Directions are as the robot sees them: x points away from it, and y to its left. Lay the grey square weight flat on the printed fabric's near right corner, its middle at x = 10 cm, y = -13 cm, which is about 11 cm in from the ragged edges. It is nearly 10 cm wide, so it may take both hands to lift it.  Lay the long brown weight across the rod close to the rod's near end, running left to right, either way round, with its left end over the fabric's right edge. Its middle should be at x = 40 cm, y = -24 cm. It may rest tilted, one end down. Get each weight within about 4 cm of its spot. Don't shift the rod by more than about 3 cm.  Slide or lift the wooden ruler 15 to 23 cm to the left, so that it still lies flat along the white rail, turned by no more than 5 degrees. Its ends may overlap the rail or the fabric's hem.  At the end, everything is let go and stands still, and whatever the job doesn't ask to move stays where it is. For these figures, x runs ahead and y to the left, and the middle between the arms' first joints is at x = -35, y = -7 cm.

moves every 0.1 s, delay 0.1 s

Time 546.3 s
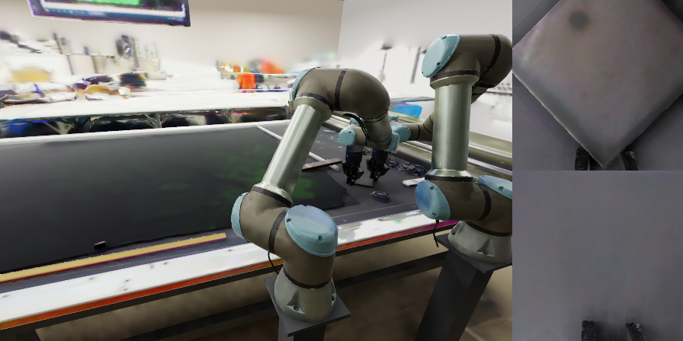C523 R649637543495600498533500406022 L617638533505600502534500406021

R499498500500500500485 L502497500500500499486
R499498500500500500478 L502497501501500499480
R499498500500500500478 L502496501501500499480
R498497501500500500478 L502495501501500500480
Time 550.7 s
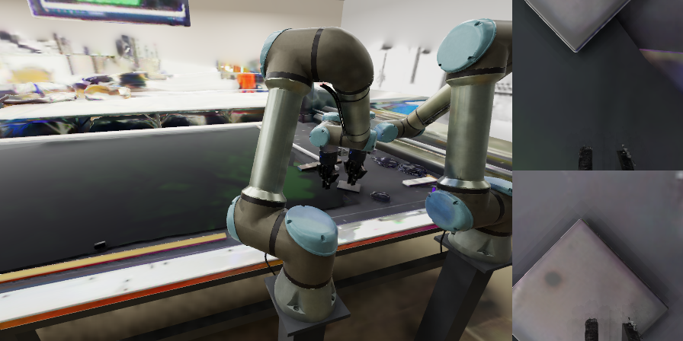C523 R612629517495600498534499406024 L580628506505600502534500406023

R540498528500499500512 L538499527500499500513
R531499521500499500515 L530500519500499500516
R522499515500500500505 L522500514500499500505
R510501506 L509501506
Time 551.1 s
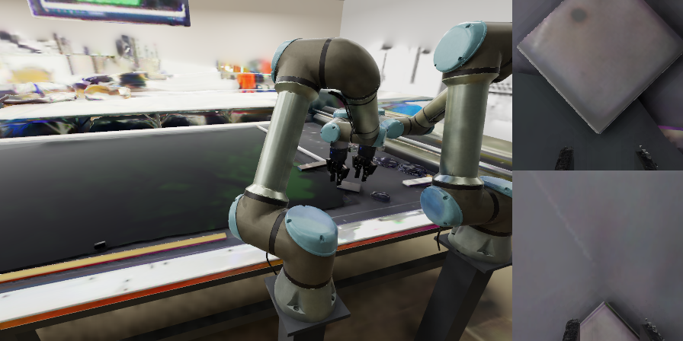C523 R625628526495600498535500406044 L592628515505600502535500406044

R504501503 L505501503
L501502499
L501502499
L501502499
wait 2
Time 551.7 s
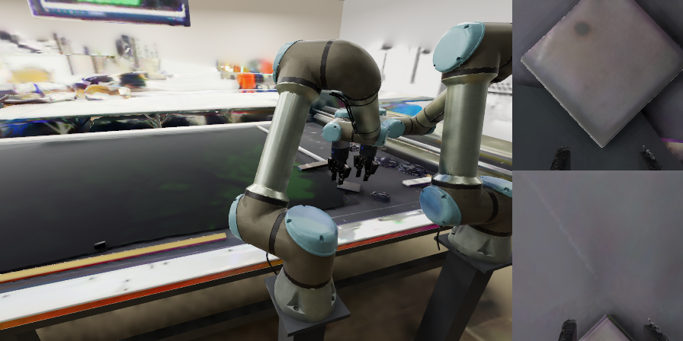C523 R626628527495600498534500406046 L594628516505600502535500406046

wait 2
R501505500 L501504501
R502509500 L502508501500501500500
R502516500 L502513502
R503519499 L503515502
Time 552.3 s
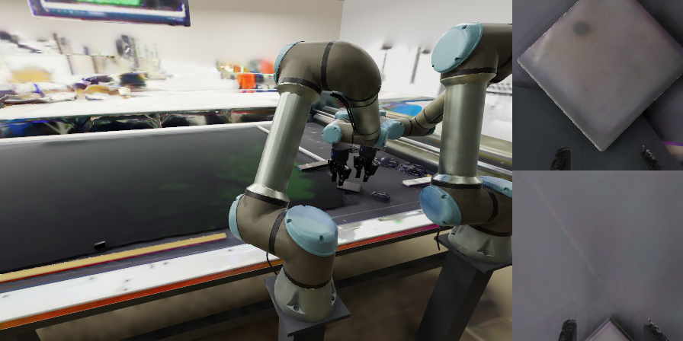C523 R626630528495600498534500406046 L594630516505600502535500406046

R502519499 L502515502
R502515498 L501512501
R501512498 L500510500
R501510498 L499509500
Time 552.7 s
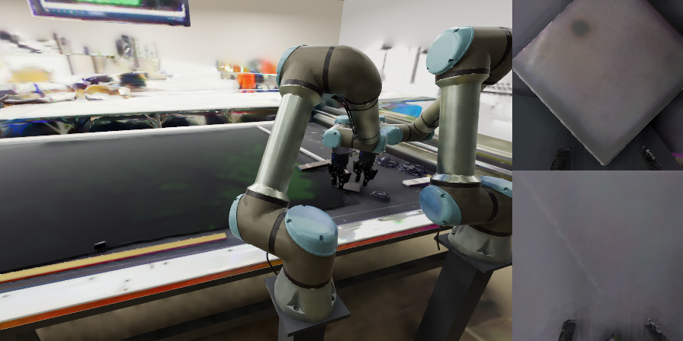C523 R627635528495600498534500406046 L595634517505600502534500406046

R501506498500501500492 L500505500500501500489
R501503498500501500492 L500502500500501500489
R501501498500501500484 L500499500500500500483
R501500499499500500491 L500499500500500500494
